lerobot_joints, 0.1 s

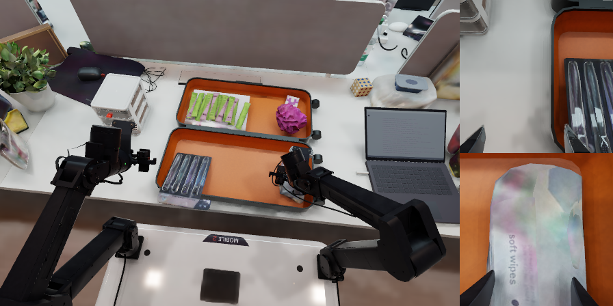R joints 32 77 37 -22 20 33, 279 -197 39, 53 -6 -85, -10 -99 0, 58. L joints -6 40 50 -58 -4 -4, 217 297 191, 63 -1 -77, 0 -100 0, 53. Camera -139 -3 842, 52 4 -85, 10 -99 2
{"right_j1.pos": 32.2, "right_j2.pos": 77.2, "right_j3.pos": 37.1, "right_j4.pos": -22.1, "right_j5.pos": 20.0, "right_j6.pos": 33.0, "right_grip.pos": 67, "left_j1.pos": -6.1, "left_j2.pos": 40.2, "left_j3.pos": 50.4, "left_j4.pos": -58.1, "left_j5.pos": -4.2, "left_j6.pos": -3.6, "left_grip.pos": 61}

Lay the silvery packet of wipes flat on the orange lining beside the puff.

{"right_j1.pos": 31.2, "right_j2.pos": 80.2, "right_j3.pos": 35.6, "right_j4.pos": -16.9, "right_j5.pos": 19.6, "right_j6.pos": 31.6, "right_grip.pos": 61, "left_j1.pos": -6.1, "left_j2.pos": 40.2, "left_j3.pos": 50.4, "left_j4.pos": -58.1, "left_j5.pos": -4.2, "left_j6.pos": -3.6, "left_grip.pos": 62}
